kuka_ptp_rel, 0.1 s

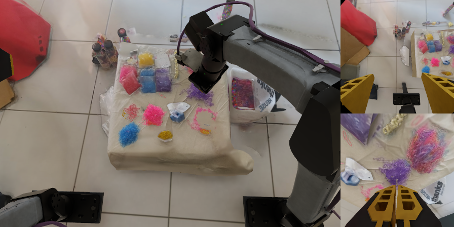R joints 31 124 100 -62 0 -18, 369 -90 55, 6 3 -100, 76 -65 2, 1. L joints 13 76 98 -82 5 12, 274 356 312, 50 2 -87, 0 -100 -2, 93. Camera 89 1 610, 31 2 -95, 2 -100 -1

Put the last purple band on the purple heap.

R: PTP_REL {A1 0.01, A2 0.24, A3 -0.06, A4 0.02, A5 0.04, A6 0.16}
R: GRIP(0.0)
L: GRIP(93.0)
